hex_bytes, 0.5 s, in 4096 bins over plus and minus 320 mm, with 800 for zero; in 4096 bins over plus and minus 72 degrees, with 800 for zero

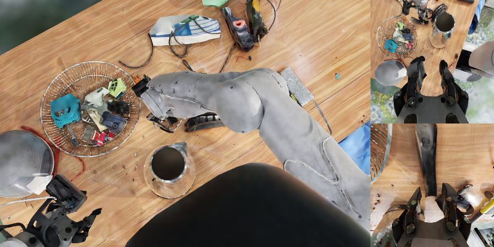R -59 1050 338, -2 99 12, 77 -7 63, 50. L -212 732 23, 41 75 53, 79 0 -61, 34. Camera 1089, 0 96 28, 100 0 0

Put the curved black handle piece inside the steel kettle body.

7F07F286C802804802F08800800800800800800B5C
